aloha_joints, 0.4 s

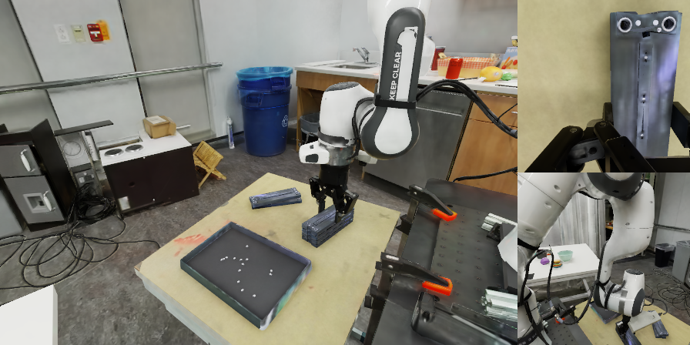R joints -23 39 -1 -141 -49 181 -49, 391 -101 -60, 0 0 -100, -97 26 0, 53. Camera 180 489 398, 54 -70 -47, -81 -59 -4
[-0.405, 0.679, -0.011, -2.469, -0.858, 3.159, -0.862, 0.61]

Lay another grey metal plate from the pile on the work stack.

[-0.405, 0.679, -0.011, -2.469, -0.858, 3.159, -0.862, 1.00]
